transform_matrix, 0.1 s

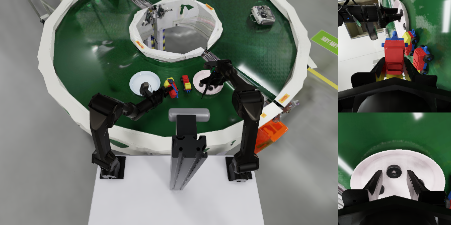R 466 -207 21, 18 3 -98, -19 98 0, 42. L 380 28 107, 69 -69 -20, 0 28 -96, 31. Camera -191 30 936, 47 0 -88, 3 -100 1
right matrix: -0.967 -0.186 0.175 0.466 -0.183 0.983 0.033 -0.207 -0.179 0.000 -0.984 0.021; gripper: 0.042
left matrix: -0.724 0.001 0.690 0.380 -0.662 0.283 -0.695 0.028 -0.196 -0.959 -0.204 0.107; gripper: 0.031

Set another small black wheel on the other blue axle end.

right matrix: -0.967 -0.187 0.173 0.466 -0.184 0.982 0.032 -0.207 -0.176 -0.001 -0.984 0.019
left matrix: -0.725 0.002 0.689 0.380 -0.661 0.282 -0.696 0.028 -0.196 -0.959 -0.203 0.106; gripper: 0.015
